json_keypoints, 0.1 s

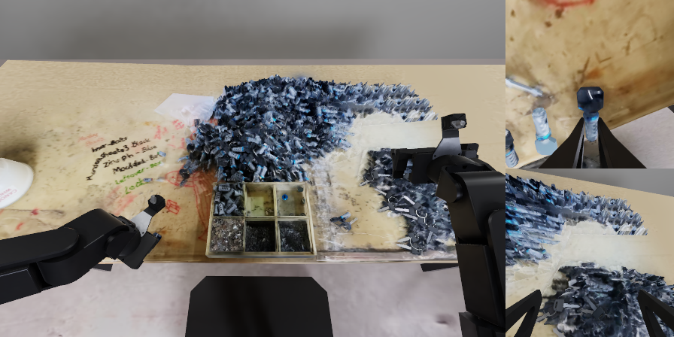R 511 -352 140, 82 -12 -56, -2 -98 18, 99. L 318 276 20, 4 -1 -100, -49 -87 -1, 13. Base. Camera 217 23 567, 50 1 -87, 1 -100 0
{"right": {"points": [412.1, -338.0, 206.9, 511.6, -293.3, 129.1, 509.5, -410.5, 150.3]}, "left": {"points": [313.7, 276.8, 139.6, 310.1, 261.1, 19.5, 326.5, 290.0, 19.8]}, "base": [0.0, 0.0, 0.000]}

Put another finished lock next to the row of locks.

{"right": {"points": [412.1, -337.8, 206.6, 511.8, -293.1, 129.1, 509.6, -410.4, 150.2]}, "left": {"points": [314.2, 275.2, 139.5, 314.1, 264.8, 19.5, 324.0, 282.2, 19.7]}}
